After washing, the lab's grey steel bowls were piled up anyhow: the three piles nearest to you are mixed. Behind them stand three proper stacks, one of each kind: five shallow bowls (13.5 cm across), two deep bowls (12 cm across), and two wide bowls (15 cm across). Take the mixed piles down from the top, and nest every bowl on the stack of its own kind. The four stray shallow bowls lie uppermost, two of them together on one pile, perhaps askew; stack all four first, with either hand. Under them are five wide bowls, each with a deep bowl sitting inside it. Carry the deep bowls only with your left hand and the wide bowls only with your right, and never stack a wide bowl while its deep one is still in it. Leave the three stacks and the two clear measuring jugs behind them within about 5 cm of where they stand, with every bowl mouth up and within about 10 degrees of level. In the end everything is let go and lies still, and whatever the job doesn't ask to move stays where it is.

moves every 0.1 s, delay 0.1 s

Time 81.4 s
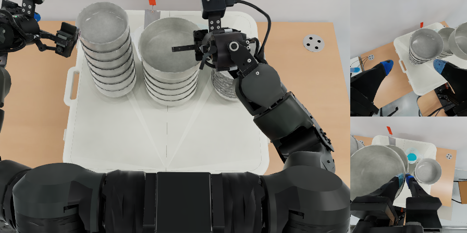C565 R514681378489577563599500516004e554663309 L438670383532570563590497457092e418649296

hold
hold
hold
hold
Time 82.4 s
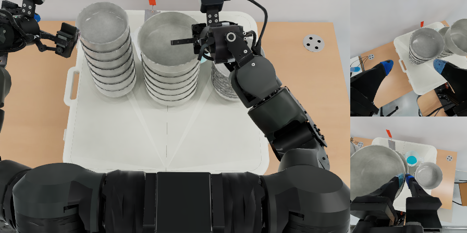C565 R513684386489576564599500517004e551662311 L437670383532571563590497457092e418649296

R498522513
R498521505
R499519501
R499512499500499500517
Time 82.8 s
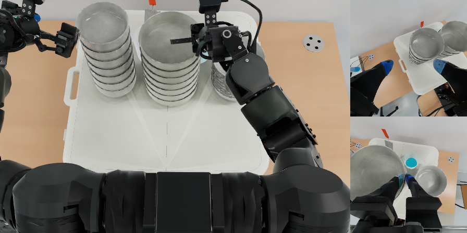C565 R513691390488575565599501516004e548662312 L437670383532571563590497457092e418649296

R499507499500499500517
R501494498499499499512
R503479499
R504468495
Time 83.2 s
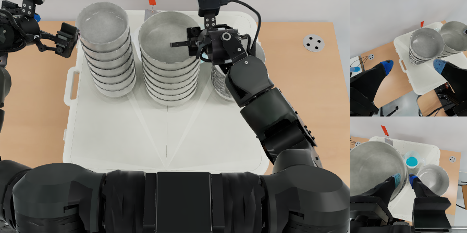C565 R512691389488576564598501518019e548663311 L437670383532571563590497457092e418649296

R506464491
R513475476501501500540
R517485465501500500540
R518500462500500499540
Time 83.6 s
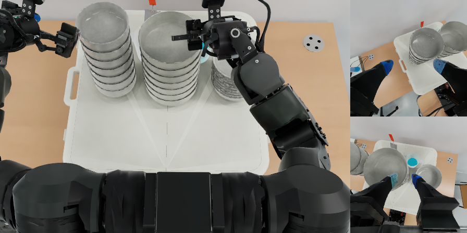C565 R515679381486575565598502518052e554662310 L437670383532571563590497457092e418649296

R516507465500500499540
R510506479499500499529
R505504492499501499513
R502500499
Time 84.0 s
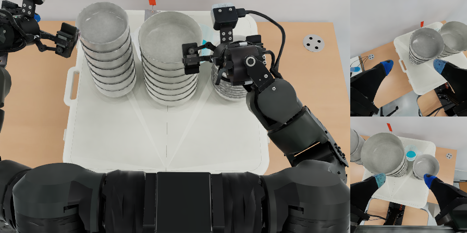C565 R519680372487575565598502518092e560664304 L437670383532571563590497457092e418649296

hold
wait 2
R502501500
hold
hold
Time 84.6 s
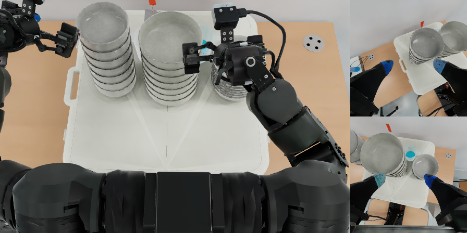C565 R519680372487575565598502517092e560664304 L437670383532571563590497457092e418649296

hold
hold
hold
hold
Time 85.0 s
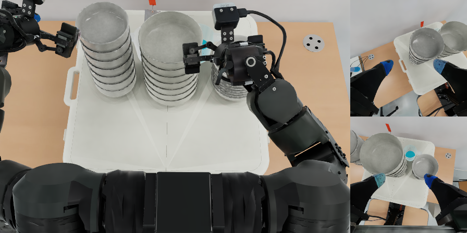C565 R519680372487575565598501517092e560664304 L437670383532571563590497457092e418649296

hold
hold
hold
hold
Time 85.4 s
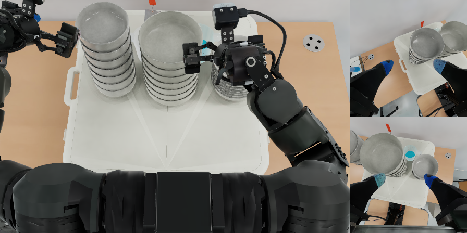C565 R519680372487575565598501517092e560664304 L437670383532571563590497457092e418649296

hold
hold
hold
hold
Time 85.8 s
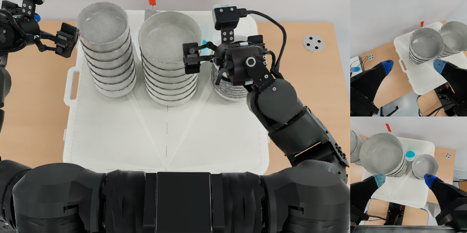C565 R519680372487575565598501517092e560664304 L437670383532571563590497457092e418649296

done
